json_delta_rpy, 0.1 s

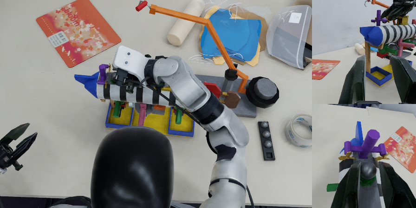R 349 80 245, 30 81 -50, 95 -21 23, 20. L 224 275 190, 69 -69 21, -70 -71 0, 28. Camera -101 -28 893, 50 1 -87, 3 -100 0

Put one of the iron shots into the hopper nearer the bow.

{"right": {"grip": 0.21}}
